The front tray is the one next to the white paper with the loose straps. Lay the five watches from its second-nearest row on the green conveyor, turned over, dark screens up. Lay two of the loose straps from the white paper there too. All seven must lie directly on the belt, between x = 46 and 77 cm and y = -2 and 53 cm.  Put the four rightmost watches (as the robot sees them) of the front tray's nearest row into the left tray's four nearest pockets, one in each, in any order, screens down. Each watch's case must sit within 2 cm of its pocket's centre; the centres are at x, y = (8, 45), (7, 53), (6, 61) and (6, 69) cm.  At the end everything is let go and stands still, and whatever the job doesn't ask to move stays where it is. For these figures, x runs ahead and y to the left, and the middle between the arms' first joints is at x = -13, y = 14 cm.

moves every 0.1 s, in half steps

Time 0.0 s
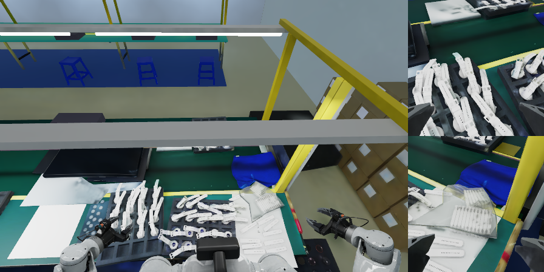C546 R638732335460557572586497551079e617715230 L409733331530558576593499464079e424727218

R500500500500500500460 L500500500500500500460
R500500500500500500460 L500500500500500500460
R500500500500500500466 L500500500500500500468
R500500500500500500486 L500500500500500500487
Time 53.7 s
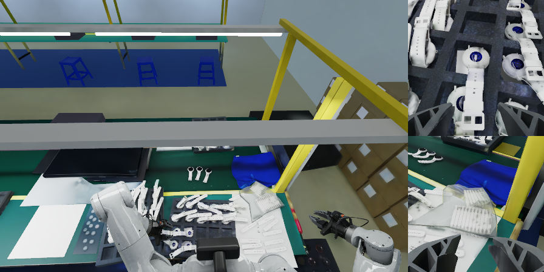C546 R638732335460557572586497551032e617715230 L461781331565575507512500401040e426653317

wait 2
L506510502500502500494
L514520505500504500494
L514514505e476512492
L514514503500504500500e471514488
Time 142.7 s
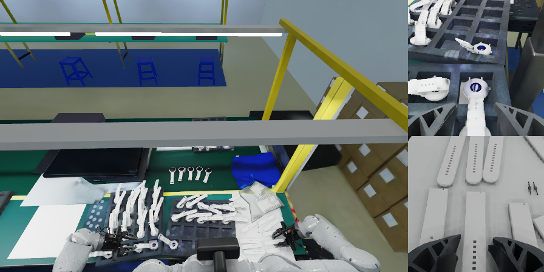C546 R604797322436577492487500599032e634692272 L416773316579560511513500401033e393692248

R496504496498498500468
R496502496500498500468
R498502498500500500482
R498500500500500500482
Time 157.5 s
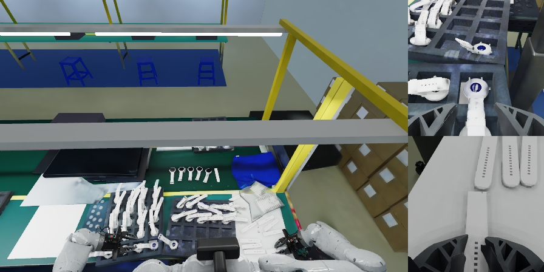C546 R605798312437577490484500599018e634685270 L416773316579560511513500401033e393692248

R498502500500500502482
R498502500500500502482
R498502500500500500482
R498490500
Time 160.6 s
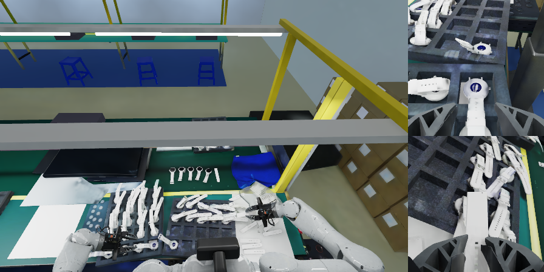C546 R565768351425564515485461591019e634689273 L416773316579560511513500401033e393692248

R470476642508546525490e491550544
R470470678508556531490e484564559
R478468703506566534490e473574572
R488472714502572536490e460578584
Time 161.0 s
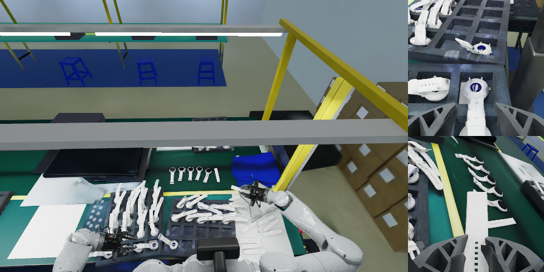C546 R560761391428544554538460583019e629703286 L416773316579560511513500401033e393692248

R496486710494576536490e448578591
R501502696486576533490e433572596
R495522670480572531490e419566597
R485542639472568524490e408556594
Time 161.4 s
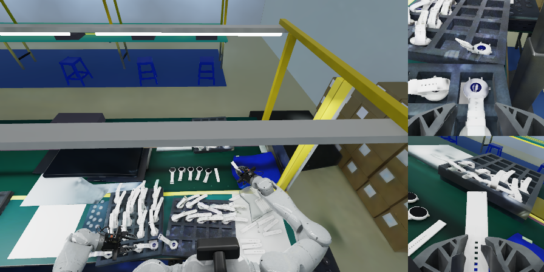C546 R561765429458540582584482552018e616717305 L416773316579560511513500401033e393692248

R467562602465560518490e398546589
R449568567461550513490e394532581
R435568536459540507490e395522569
R427562509460530501490e400512559
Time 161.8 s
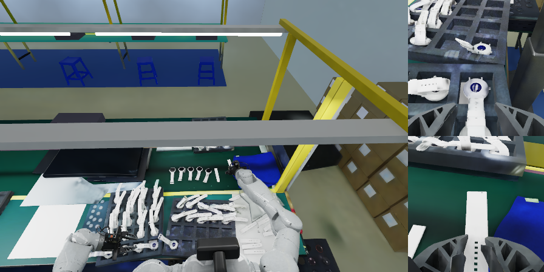C546 R555778440482559579597497524018e598723319 L416773316579560511513500401033e393692248

R422550491464520500490e409506546
R431538483470512498490e423500535
R445526482478508497490e442498524
R467514488488504497490e465498514
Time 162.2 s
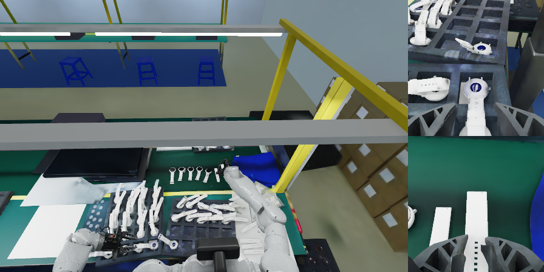C546 R542787437491575566599500513018e582724326 L416773316579560511513500401034e393692248

R484504495e486498505
hold
hold
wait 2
R500512500
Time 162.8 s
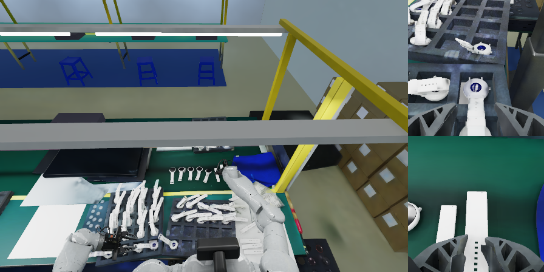C546 R540787437492576564599500513018e581724327 L416773316579560511513500401034e393692248

R500522500
R500528500
R500530498
R500530498
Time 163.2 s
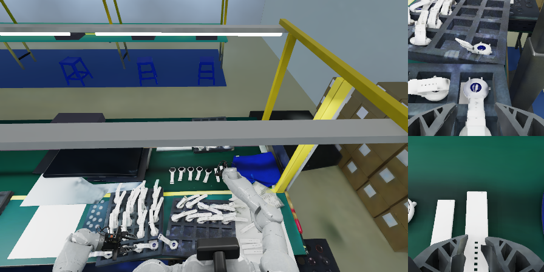C546 R540792437492576564599500513018e579725327 L416773316579560511513500401034e393692248

R500530498
R500526498
R500524498
R498516498
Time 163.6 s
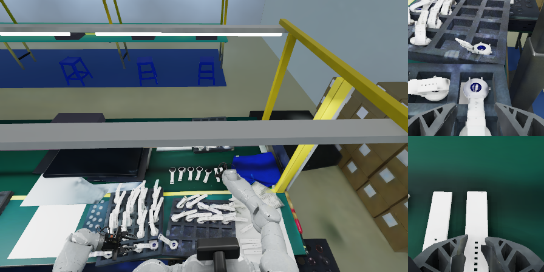C546 R540797437492576564599500512018e577725327 L416773316579560511513500401034e393692248

R498512498
R498506500500500500516
R500504500500500500516
R500502500500500500513
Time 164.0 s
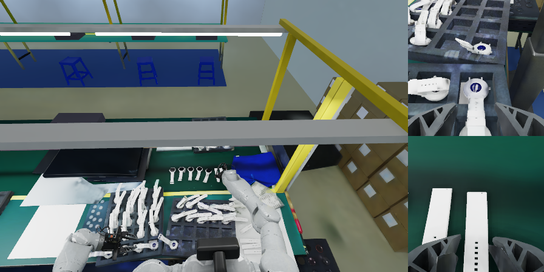C546 R540798437492577564599500512032e577726327 L416773316579560511513500401034e393692248

hold
hold
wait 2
R498490498
R498478496
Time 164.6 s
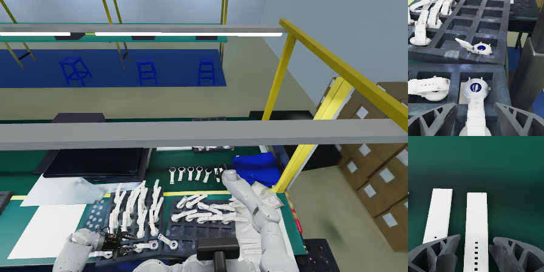C546 R540797436492576564599500512033e577726327 L416773316579560511513500401034e393692248

R500470496
R502470498
R502472498
R500470498
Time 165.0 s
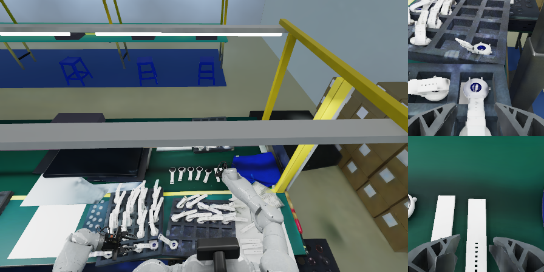C546 R540791435492577564599500512033e580725326 L416773316579560511513500401034e393692248

R500468498
R500466498
R502468498
R502468500
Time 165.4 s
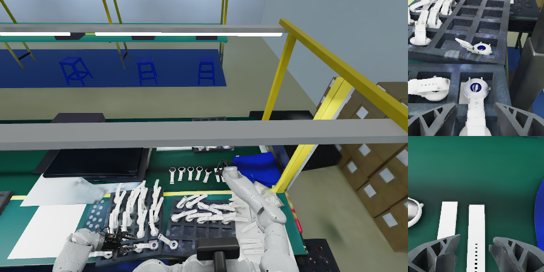C546 R540786435492577564599500512033e583724326 L416773316579560511513500401034e393692248

R500468500
R500466498
R500478500
R502490502
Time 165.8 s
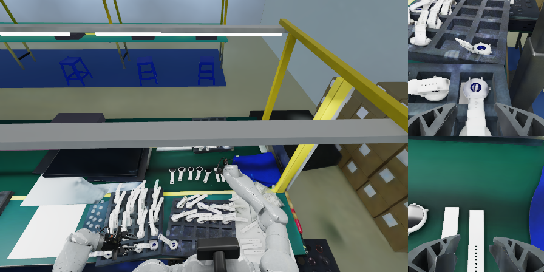C546 R540781435492576564599500512033e584724326 L416773316579560511513500401034e393692248

hold
hold
hold
hold
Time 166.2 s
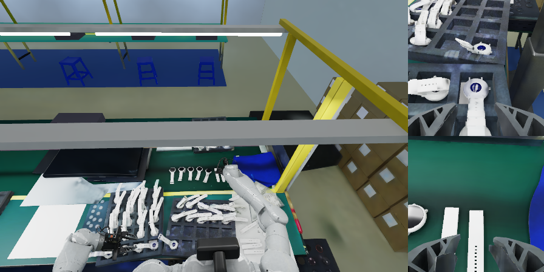C546 R540781435492576564599500512033e584724326 L416773316579560511513500401034e393692248

hold
hold
hold
hold
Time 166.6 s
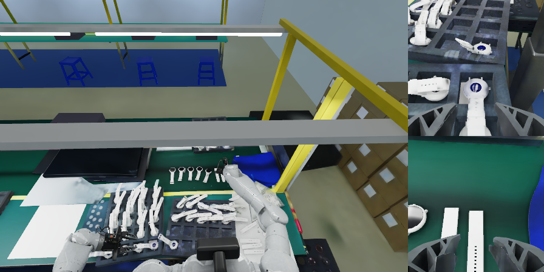C546 R540781435492576564599500512033e584724326 L416773316579560511513500401034e393692248

hold
hold
hold
hold
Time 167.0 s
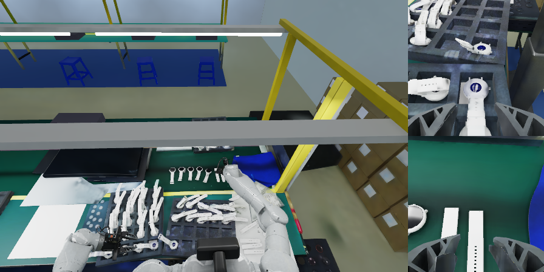C546 R540781435492576564599500512033e584724326 L416773316579560511513500401034e393692248

done
